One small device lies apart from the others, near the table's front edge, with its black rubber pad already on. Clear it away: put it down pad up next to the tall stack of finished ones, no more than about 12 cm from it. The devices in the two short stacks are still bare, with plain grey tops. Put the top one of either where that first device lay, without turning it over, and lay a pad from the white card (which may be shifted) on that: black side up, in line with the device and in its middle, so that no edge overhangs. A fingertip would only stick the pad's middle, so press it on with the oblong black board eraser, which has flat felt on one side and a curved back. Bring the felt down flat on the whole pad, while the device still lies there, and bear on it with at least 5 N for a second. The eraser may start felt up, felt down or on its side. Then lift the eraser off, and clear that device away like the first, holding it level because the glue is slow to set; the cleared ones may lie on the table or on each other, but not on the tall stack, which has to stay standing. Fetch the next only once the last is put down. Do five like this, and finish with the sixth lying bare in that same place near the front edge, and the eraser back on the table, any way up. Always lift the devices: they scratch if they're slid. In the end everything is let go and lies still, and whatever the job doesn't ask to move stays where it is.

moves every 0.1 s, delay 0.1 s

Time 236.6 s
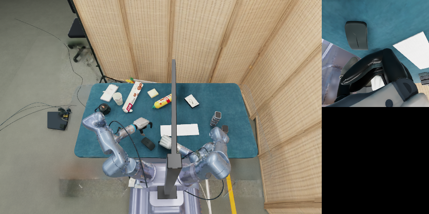C558 R508810363500600500408500538065e583724342 L472787380546581463562500578068e416688352

R500491500500500500507
R501484502500501500505
R501480503
R502476503
R504475503
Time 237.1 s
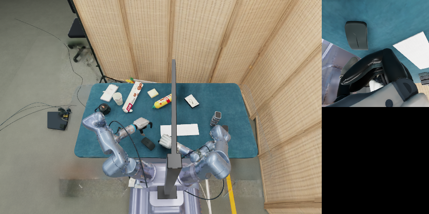C558 R508803362500600499408500538069e586720343 L472787380546581463562500578068e416688352

R516473506
R529472509
R537481510
R538491508
R533495506
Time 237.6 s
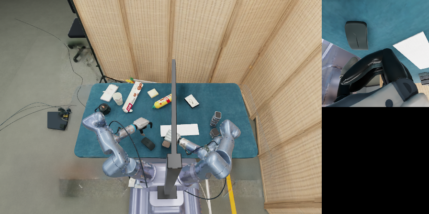C558 R521791365499600499408499539069e595707344 L472787380546581463562500578068e416688352

R530496506
R527497506
R525498506
R520498505
R513499503
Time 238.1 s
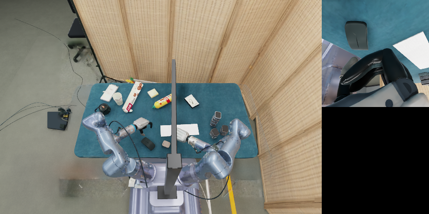C558 R533789368499600499408499539069e602699341 L472787380546581463562500578068e416688352

R511499503
R511498502
R511498503
R509498502
R509498502
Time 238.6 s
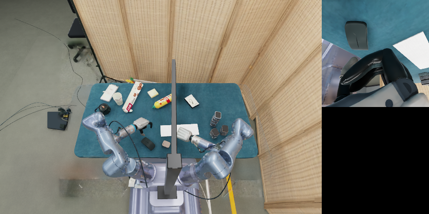C558 R537788368499600499408499539069e604696340 L472787380546581463562500578068e416688352

R509498502
R509498503
R507499502
R504500502
R502500501
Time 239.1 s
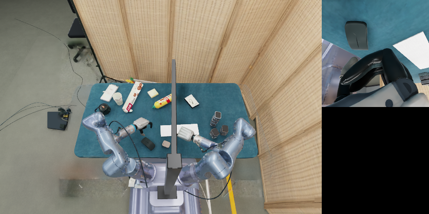C558 R539788369499600500408500539069e605694340 L472787380546581463562500578068e416688352

R502500501
hold
hold
hold
hold
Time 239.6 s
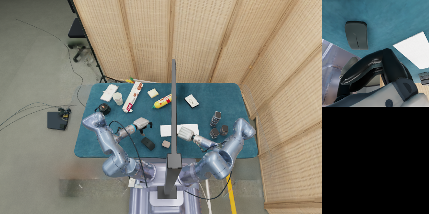C558 R540788369500600500408500539069e605694340 L472787380546581463562500578068e416688352

hold
hold
hold
hold
hold
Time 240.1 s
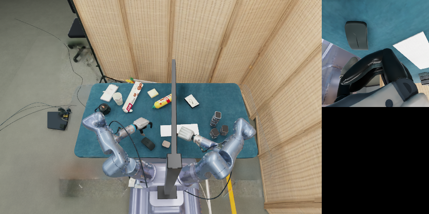C558 R540788369500600500408500539069e605694340 L472787380546581463562500578068e416688352

hold
hold
hold
hold
hold
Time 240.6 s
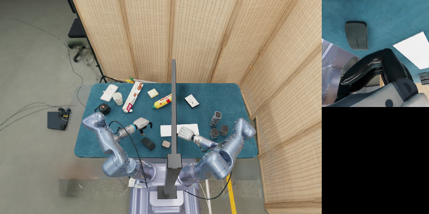C558 R540788369500600500408500539069e605694340 L472787380546581463562500578068e416688352

done
